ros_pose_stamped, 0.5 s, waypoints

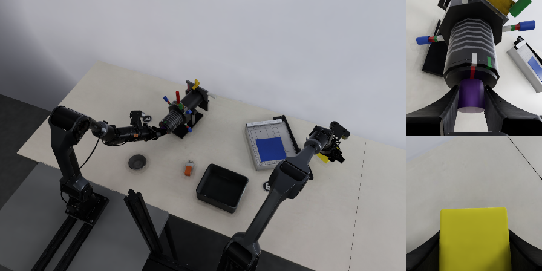R 550 -512 71, 43 -27 -86, -53 -85 1, 60. L 373 162 101, 70 -52 -50, -22 -81 54, 28. Camera -275 -278 1154, 54 21 -82, 36 -93 0
right_pose: {position: {x: 0.5497, y: -0.5119, z: 0.0713}, orientation: {x: 0.928, y: -0.265, z: 0.253, w: 0.075}}
right_gripper: {position: 0.0604}
left_pose: {position: {x: 0.3727, y: 0.1622, z: 0.1015}, orientation: {x: 0.865, y: 0.015, z: 0.399, w: 0.305}}
left_gripper: {position: 0.0277}

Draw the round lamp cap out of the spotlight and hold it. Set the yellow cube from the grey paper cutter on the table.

right_pose: {position: {x: 0.5444, y: -0.5179, z: 0.0360}, orientation: {x: 0.932, y: -0.261, z: 0.241, w: 0.072}}
right_gripper: {position: 0.0192}
left_gripper: {position: 0.0000}
